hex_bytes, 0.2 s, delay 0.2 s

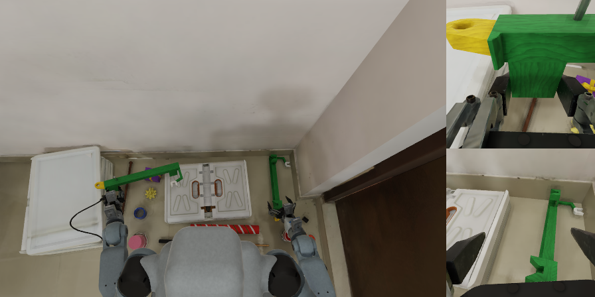R 303 1326 248, -23 55 80, 96 1 27, 101. L -546 1292 298, -34 50 80, 94 14 32, 46. Camera 1568, 1 93 37, 100 -2 0

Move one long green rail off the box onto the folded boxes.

8008008008008008000007EC7337EF87B7F57BEFE0
